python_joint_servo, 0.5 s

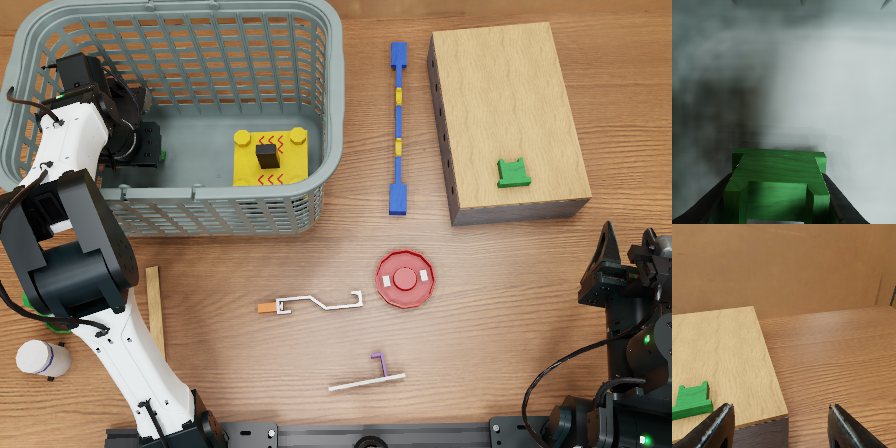R joints -12 12 14 -11 -1 0, 239 -300 225, 96 -20 -17, -20 -98 -1, 45. L joints 18 128 97 -44 6 19, 467 380 40, 27 -2 -96, -1 -100 2, 36. Camera 21 35 895, 34 3 -94, -2 -100 -4
right.servo_j([-0.208, 0.204, 0.238, -0.199, -0.012, 0.004])
right.gripper.move(0.045)
left.servo_j([0.311, 2.232, 1.685, -0.762, 0.097, 0.325])
left.gripper.move(0.036)

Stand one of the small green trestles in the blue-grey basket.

left.servo_j([0.312, 2.246, 1.682, -0.755, 0.088, 0.324])
left.gripper.move(0.000)
